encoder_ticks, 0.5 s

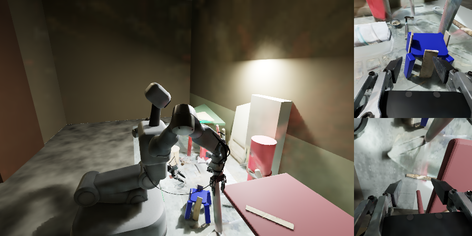R joints 105 44 -151 125 36 -20 -54, 317 -355 458, 3 -12 -99, 98 17 1, 60. L joints 96 -35 15 -126 -25 1 -30, 244 76 250, 72 -43 -54, -49 -87 4, 61. Camera -134 -1059 1161, 26 92 -29, 96 -27 0
3241,2547,330,3470,2459,1821,1437,60,3142,1653,2215,612,1765,2062,1706,61

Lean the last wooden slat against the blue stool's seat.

3254,2591,318,3474,2264,1856,1435,60,3142,1653,2215,612,1765,2062,1706,62
